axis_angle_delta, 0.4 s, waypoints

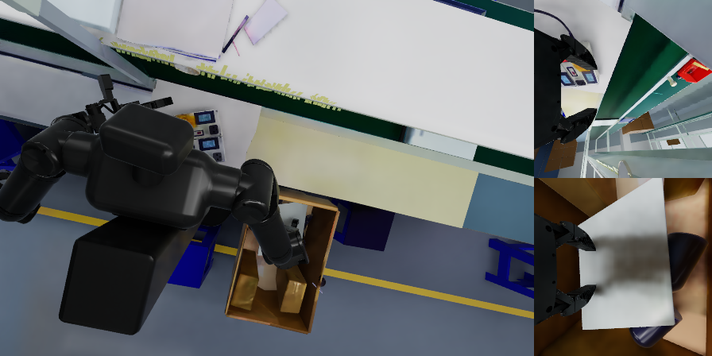R -241 -522 -88, 0 -30 -95, 100 3 -1, 80. L 196 131 233, 50 -65 -57, 13 -59 79, 90. Camera 103 -179 1401, -8 -10 -99, 24 -97 8

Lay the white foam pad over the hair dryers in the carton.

right position: 0.3 0.4 0.0; rotation: 0.00 -0.03 -1.00 11.0; gripper: 8.0
left position: 0.0 0.0 0.0; rotation: -0.53 -0.01 -0.85 0.2; gripper: 9.0
